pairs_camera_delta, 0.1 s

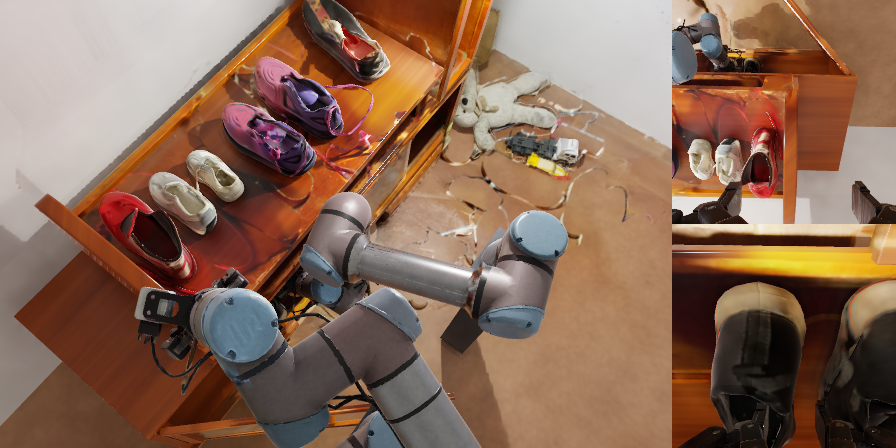R -177 173 1864, -51 -4 86, -60 73 -32, 41. L -216 134 895, -38 8 92, -61 72 -32, 88. Camera 1871, 0 -41 -91

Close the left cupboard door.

R: position x=+10 y=+0 z=-19 rotation rx=+2.3 ry=-2.9 rz=+1.3 grip=-1 | L: grip=+1
